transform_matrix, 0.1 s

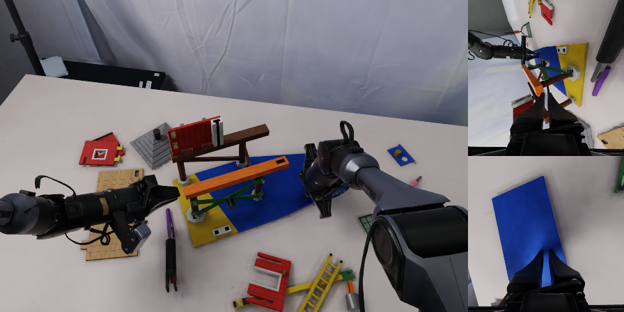R 457 -157 24, 28 9 -96, -91 -29 -29, 9. L 337 130 115, 57 -71 -41, -6 47 -88, 5. Camera -16 -55 734, 60 10 -79, 16 -99 0
right matrix: 0.300 -0.912 0.280 0.457 -0.954 -0.287 0.086 -0.157 0.002 -0.293 -0.956 0.024; gripper: 0.009
left matrix: -0.818 -0.060 0.572 0.337 -0.529 0.466 -0.709 0.130 -0.224 -0.883 -0.413 0.115; gripper: 0.005

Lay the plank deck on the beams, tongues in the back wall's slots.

right matrix: 0.294 -0.923 0.247 0.452 -0.956 -0.282 0.083 -0.157 -0.007 -0.261 -0.965 0.013; gripper: 0.008
left matrix: -0.819 -0.054 0.571 0.328 -0.529 0.455 -0.716 0.138 -0.221 -0.889 -0.402 0.119; gripper: 0.004
